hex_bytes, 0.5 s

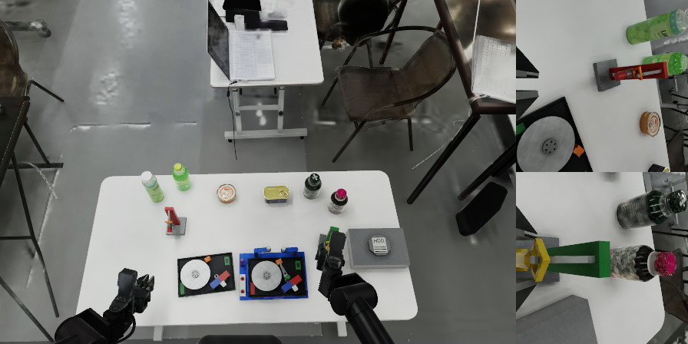R 247 1337 447, 17 70 69, 97 0 -24, 36. L -362 1286 322, 19 67 72, 97 0 -26, 12. Camera 1437, 0 87 49, 100 0 0

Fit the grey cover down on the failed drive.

809A246CD86378678A29E800800800800800800E09
